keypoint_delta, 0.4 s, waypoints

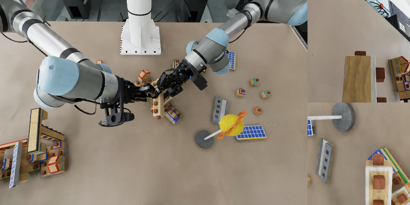R 7 467 245, 62 75 25, -77 63 2, 43. L 48 519 276, -66 56 -50, -63 -77 -3, 44. Camera 697, 5 90 43, 100 -5 0

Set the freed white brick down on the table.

R521534488494505500500499500 L500500500527532501475469499
